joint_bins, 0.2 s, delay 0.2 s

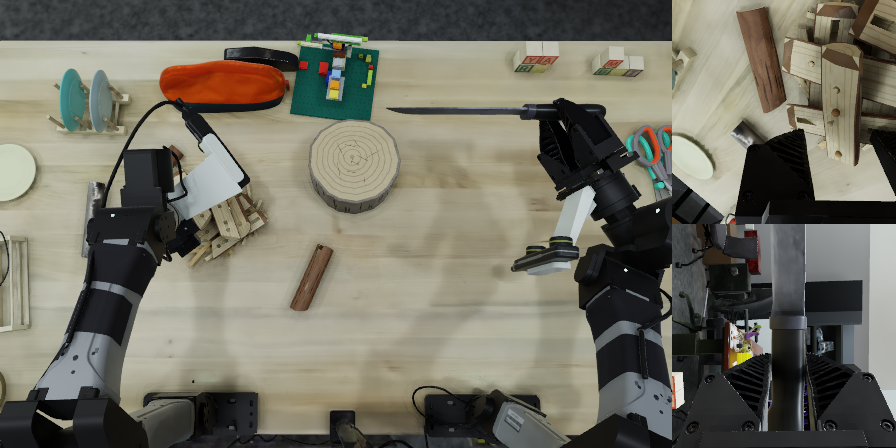R joints -24 85 49 36 -54 -90, 443 -279 275, 87 50 -1, 2 -1 100, 28. L joints 2 91 63 -44 -15 56, 346 311 70, 27 27 -92, -73 -57 -38, 60. Camera 177 10 870, 19 0 -98, 1 -100 0

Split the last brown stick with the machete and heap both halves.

128 128 128 128 128 128 0 113 123 140 100 137 97 165
